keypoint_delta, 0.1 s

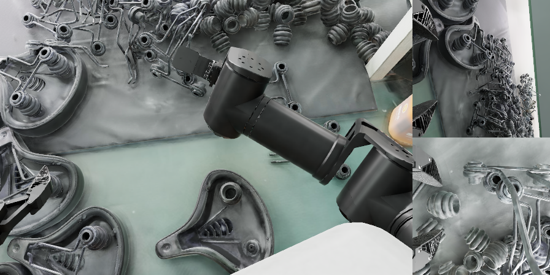R 59 849 449, 2 86 50, 39 -47 79, 71. L -333 654 175, 8 56 82, 99 2 -11, 92. Camera 908, 0 95 32, 100 0 0

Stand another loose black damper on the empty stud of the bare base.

R499513508497503497502499504
